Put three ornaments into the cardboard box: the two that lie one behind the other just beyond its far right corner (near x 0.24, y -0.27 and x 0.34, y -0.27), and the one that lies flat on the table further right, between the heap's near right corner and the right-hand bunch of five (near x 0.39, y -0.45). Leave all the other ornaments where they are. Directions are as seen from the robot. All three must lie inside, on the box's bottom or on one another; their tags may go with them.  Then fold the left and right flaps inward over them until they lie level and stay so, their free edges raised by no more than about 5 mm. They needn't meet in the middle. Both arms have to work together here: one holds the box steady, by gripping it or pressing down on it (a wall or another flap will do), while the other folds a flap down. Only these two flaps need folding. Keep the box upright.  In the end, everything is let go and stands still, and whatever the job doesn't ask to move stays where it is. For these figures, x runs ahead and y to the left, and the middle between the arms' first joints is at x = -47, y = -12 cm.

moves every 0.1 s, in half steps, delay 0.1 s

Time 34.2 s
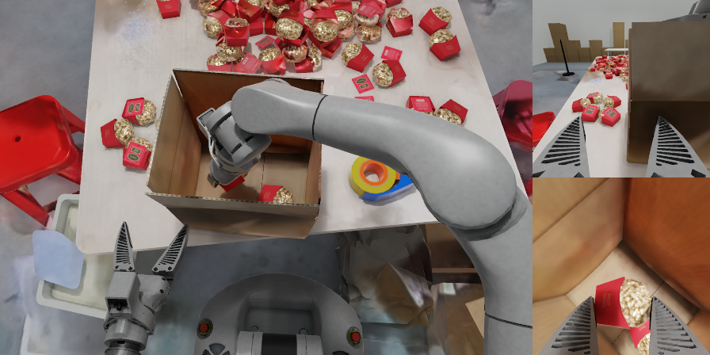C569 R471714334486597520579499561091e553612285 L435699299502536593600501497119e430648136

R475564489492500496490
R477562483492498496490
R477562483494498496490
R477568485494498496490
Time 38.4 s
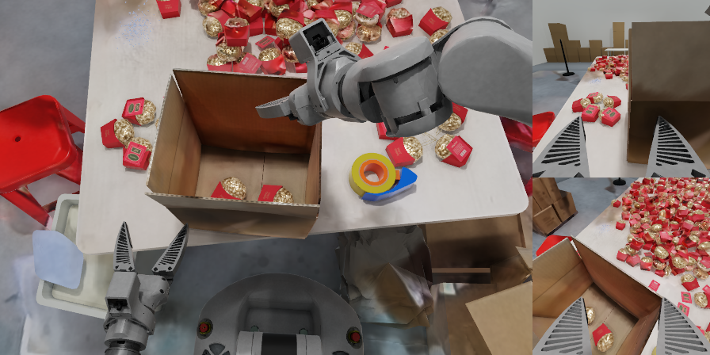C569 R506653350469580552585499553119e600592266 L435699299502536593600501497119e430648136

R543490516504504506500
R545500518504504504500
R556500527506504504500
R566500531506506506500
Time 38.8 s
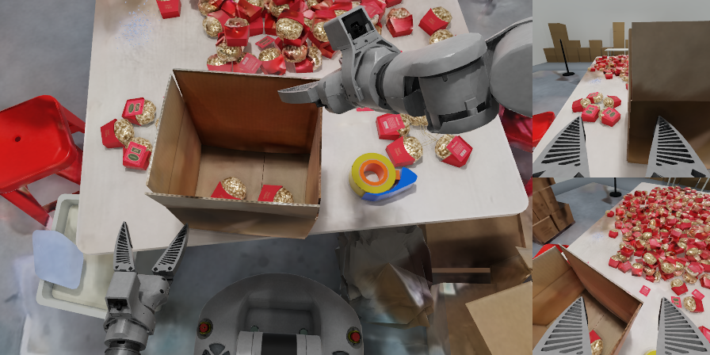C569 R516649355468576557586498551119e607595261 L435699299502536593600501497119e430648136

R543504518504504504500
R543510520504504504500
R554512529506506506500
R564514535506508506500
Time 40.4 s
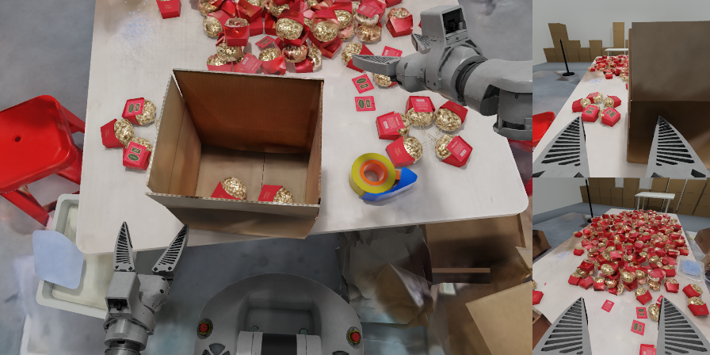C569 R554660379473561574594498535119e619615248 L435699299502536593600501497119e430648136

R527540521500506504500
R527544521502508502500e500530498
R536554528504512502500
R542572530502514502500
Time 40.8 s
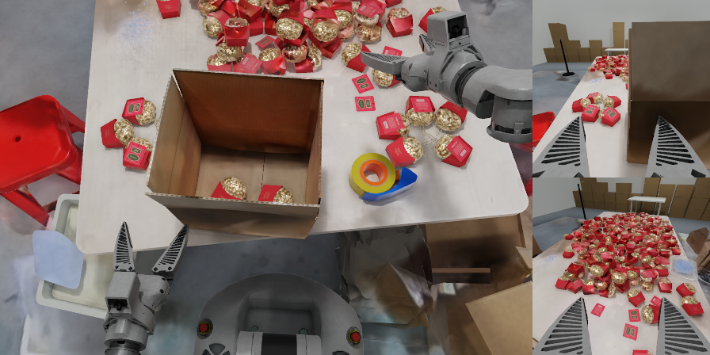C569 R560667385477559578596498530119e620620247 L435699299502536593600501497119e430648136

R529550518500508502500
R523548519500508502500
R530556528502510502500
R534568530502512500500
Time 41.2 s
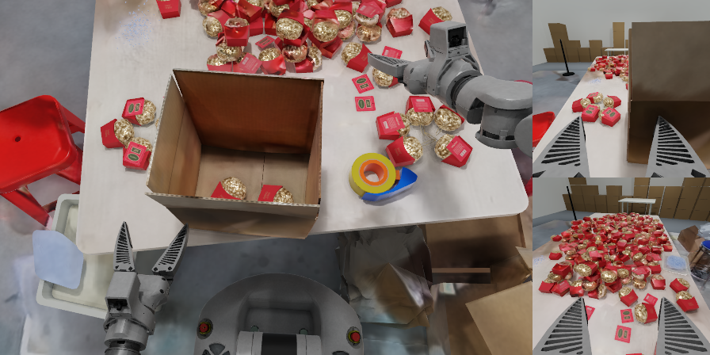C569 R567676391482557580597499523119e619625248 L435699299502536593600501497119e430648136

R521548519502508500500
R519550517502510502500
R527560525502512502500
R529574526502512500500
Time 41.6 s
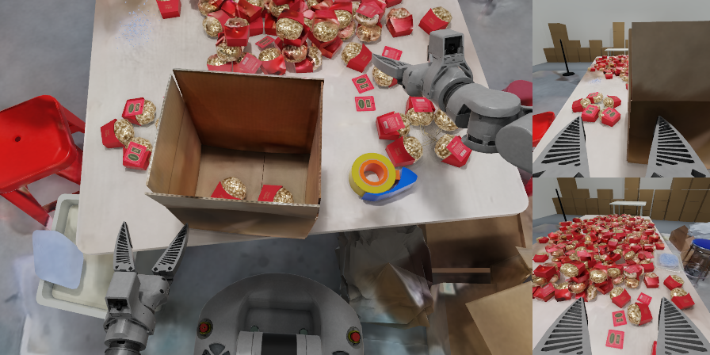C569 R572685396487555583599499516119e618629249 L435699299502536593600501497119e430648136

R519552517500510500500e487534511
R515554515500510500500e485536511
R521576519500512500500
R523582523500514500500
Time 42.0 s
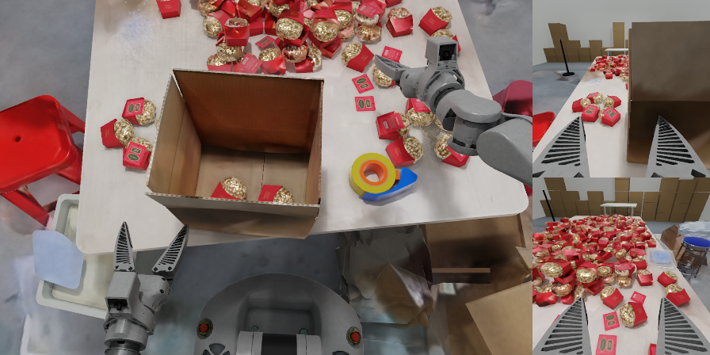C569 R576694402493553585600499509119e615635252 L435699299502536593600501497119e430648136

R515556513500508500500
R511556513500508500500
R519564521502512500500
R517574521502514500500
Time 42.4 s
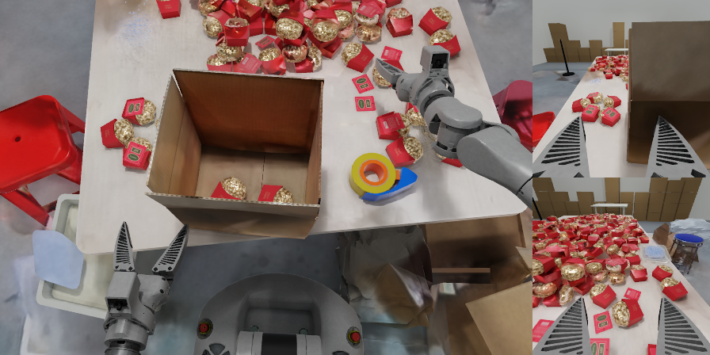C569 R580705406499552586600499501119e611641255 L435699299502536593600501497119e430648136

R511556511500510500500
R508548508500506500500
R513544511500508500500e476536507
R509544510500506500500e474536505
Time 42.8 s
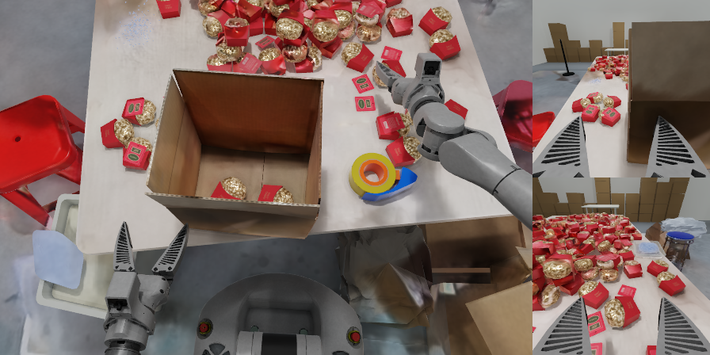C569 R583713410505550586600499494119e606646258 L435699299502536593600501497119e430648136

R506548500498506500500
R506536500
R504522504
R504520504500504502500
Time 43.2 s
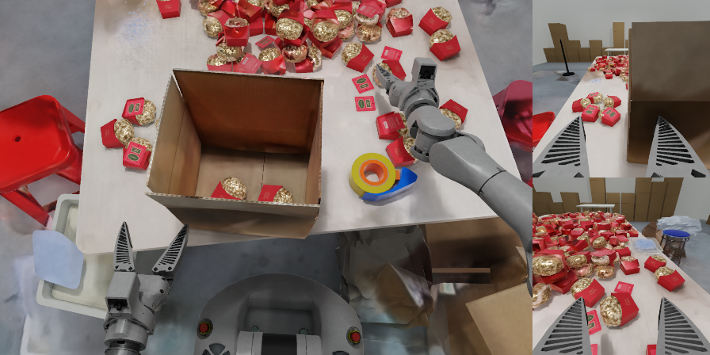C569 R585720412508550586600499491119e602651260 L435699299502536593600501497119e430648136

R502516502
R502516502
R504516502500504500500
R502516500
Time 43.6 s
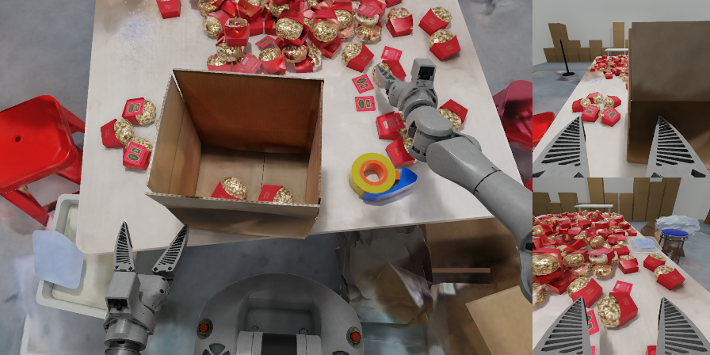C569 R585722413509550586599499490119e600653260 L435699299502536593600501497119e430648136

R502516500
R504512500
R500508498
R498506496
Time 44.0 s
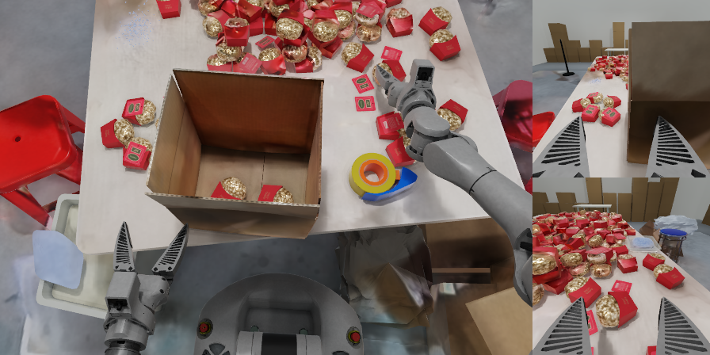C569 R586723414510550586599499489119e599653261 L435699299502536593600501497119e430648136

R500506496
R500506496
R502506496
R502506498
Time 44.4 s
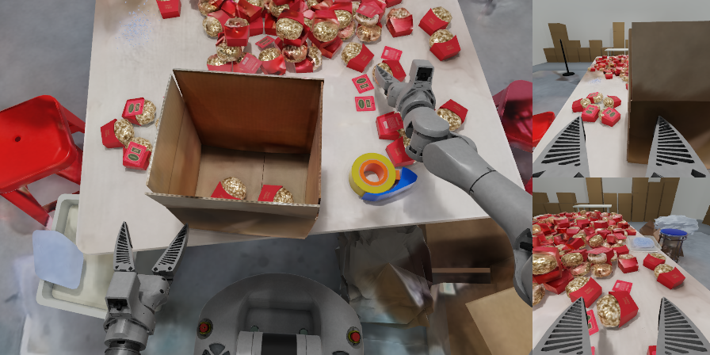C569 R585723413510550586599499489119e599654261 L435699299502536593600501497119e430648136

R502504498
hold
hold
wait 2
R502508508500500500460
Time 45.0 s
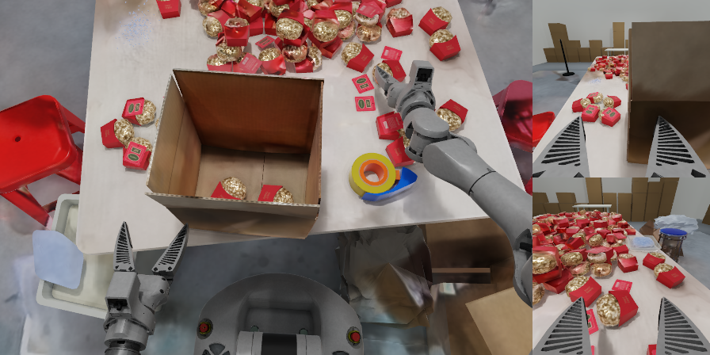C569 R586724413510550586599499489119e598654261 L435699299502536593600501497119e430648136

R503514518500500500460
R499516522500500500460
R497516524500500500460
R497516524500500500460
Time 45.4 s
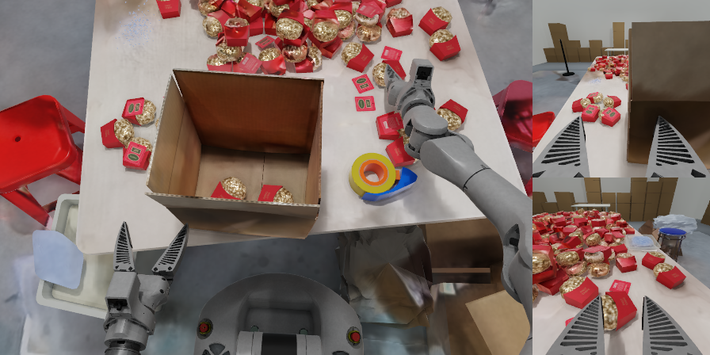C569 R587726417511550586599499488053e594655263 L435699299502536593600501497119e430648136

R497516522500498500460
R497518520500498502474
R499520520
R495522518
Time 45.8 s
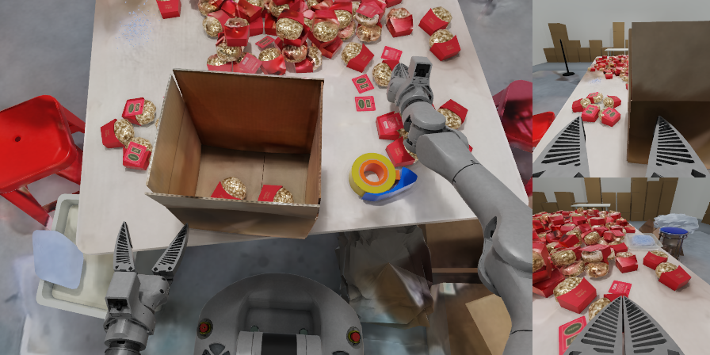C569 R588730421511550586599499488000e587658266 L435699299502536593600501497119e430648136

R493522514
R492522508
R494520502
R494518496
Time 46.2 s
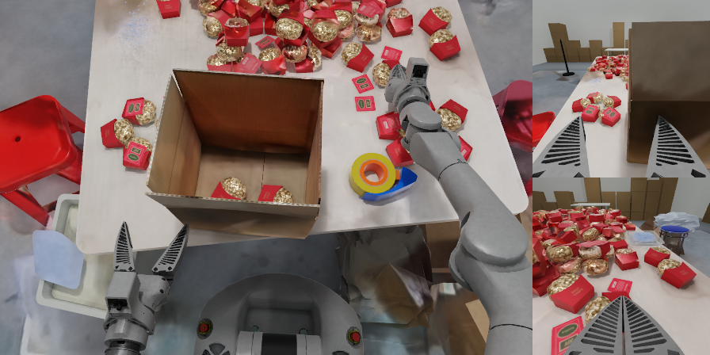C569 R588734423511550586599500488000e578661269 L435699299502536593600501497119e430648136

R494518492
R493516484
R491514476
R492514468
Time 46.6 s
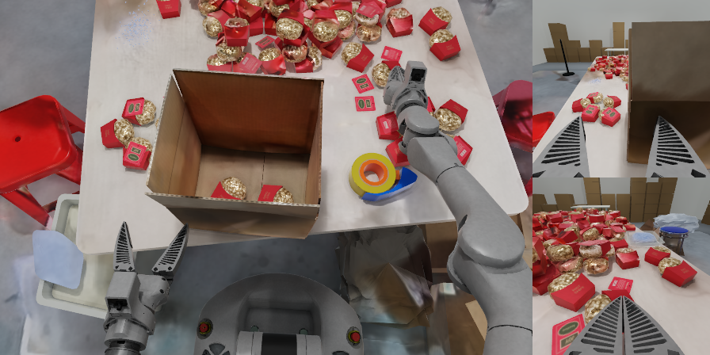C569 R587735422511549587599500488000e579662267 L435699299502536593600501497119e430648136

R494514464
R494514462
R496514460
R499492472e535498478
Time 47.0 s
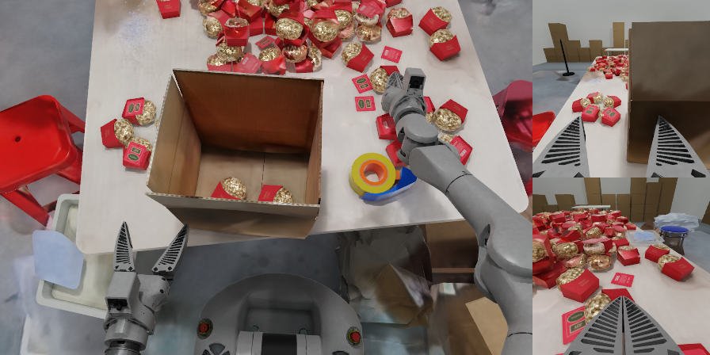C569 R585735417510549587599501488000e589661263 L435699299502536593600501497119e430648136

R501470484e531490486
R495462476498500498540
R486456467500500498540
R482448467502500500540
